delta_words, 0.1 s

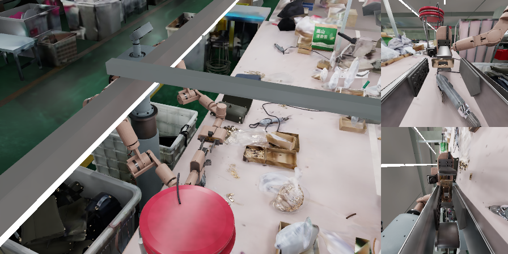R 78 1138 1432, 30 0 95, 0 100 0, 17. L 85 1139 1456, -31 1 -95, -95 0 31, 52. Camera 1286, 0 56 83, 100 0 0

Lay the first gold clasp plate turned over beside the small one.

R up 1 away 3 tipaway 0 close 6 L left 1 up 1 near 4 tipaway 0 close 1
